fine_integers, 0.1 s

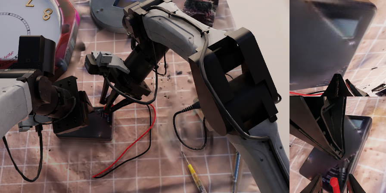R 332 110 41, -50 68 -54, 87 39 -31, 30. L 317 152 42, 24 -34 -91, 97 16 20, 0. Camera -9 1 716, 46 4 -89, -5 -100 -6
33168,11027,4125,-13218,-17062,-3234,2952,31724,15198,4238,18024,20328,-1349,0

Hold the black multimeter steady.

33074,11751,5437,-12954,-16441,-3550,2926,30344,16128,2876,18268,21245,-1312,0
